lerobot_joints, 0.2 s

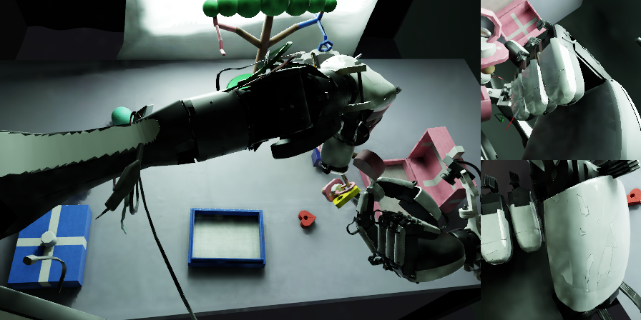R joints -67 -46 39 125 -60 0, 261 -58 215, 75 62 20, 58 -78 25, 9, tips 16 89 75, 15 53 79, 21 74 13, 40 72 5, 56 71 -7. L joints -3 -59 30 38 33 15, 310 -22 242, -32 -42 -85, 74 -67 5, 40, tips 25 -102 79, 27 -36 82, 20 -73 15, 36 -72 4, 53 -71 -8. Camera -5 209 702, 54 -14 -83, -9 -99 11
{"right_j1.pos": -67.1, "right_j2.pos": -46.4, "right_j3.pos": 38.5, "right_j4.pos": 124.9, "right_j5.pos": -60.2, "right_j6.pos": 0.5, "right_grip.pos": 10, "right_thumb_x.pos": 15.6, "right_thumb_y.pos": 88.8, "right_thumb_z.pos": 75.5, "right_index_x.pos": 15.4, "right_index_y.pos": 53.2, "right_index_z.pos": 78.6, "right_middle_x.pos": 21.3, "right_middle_y.pos": 74.4, "right_middle_z.pos": 13.0, "right_ring_x.pos": 39.5, "right_ring_y.pos": 72.0, "right_ring_z.pos": 4.7, "right_little_x.pos": 56.0, "right_little_y.pos": 71.1, "right_little_z.pos": -7.5, "left_j1.pos": -3.4, "left_j2.pos": -58.6, "left_j3.pos": 29.6, "left_j4.pos": 38.5, "left_j5.pos": 33.1, "left_j6.pos": 15.2, "left_grip.pos": 42, "left_thumb_x.pos": 24.9, "left_thumb_y.pos": -102.1, "left_thumb_z.pos": 79.5, "left_index_x.pos": 26.9, "left_index_y.pos": -36.3, "left_index_z.pos": 81.8, "left_middle_x.pos": 19.9, "left_middle_y.pos": -73.1, "left_middle_z.pos": 15.2, "left_ring_x.pos": 36.0, "left_ring_y.pos": -72.4, "left_ring_z.pos": 3.9, "left_little_x.pos": 52.6, "left_little_y.pos": -71.0, "left_little_z.pos": -7.5}

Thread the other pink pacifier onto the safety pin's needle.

{"right_j1.pos": -67.1, "right_j2.pos": -46.4, "right_j3.pos": 38.5, "right_j4.pos": 124.9, "right_j5.pos": -60.2, "right_j6.pos": 0.5, "right_grip.pos": 0, "right_thumb_x.pos": 15.8, "right_thumb_y.pos": 88.8, "right_thumb_z.pos": 75.4, "right_index_x.pos": 15.4, "right_index_y.pos": 52.9, "right_index_z.pos": 78.7, "right_middle_x.pos": 21.3, "right_middle_y.pos": 74.4, "right_middle_z.pos": 13.0, "right_ring_x.pos": 39.5, "right_ring_y.pos": 72.0, "right_ring_z.pos": 4.8, "right_little_x.pos": 56.0, "right_little_y.pos": 71.1, "right_little_z.pos": -7.5, "left_j1.pos": -1.7, "left_j2.pos": -59.2, "left_j3.pos": 29.0, "left_j4.pos": 41.9, "left_j5.pos": 32.4, "left_j6.pos": 12.1, "left_grip.pos": 0, "left_thumb_x.pos": 24.9, "left_thumb_y.pos": -102.3, "left_thumb_z.pos": 79.5, "left_index_x.pos": 26.9, "left_index_y.pos": -36.3, "left_index_z.pos": 81.8, "left_middle_x.pos": 19.9, "left_middle_y.pos": -73.1, "left_middle_z.pos": 15.2, "left_ring_x.pos": 36.0, "left_ring_y.pos": -72.4, "left_ring_z.pos": 3.9, "left_little_x.pos": 52.6, "left_little_y.pos": -71.0, "left_little_z.pos": -7.5}
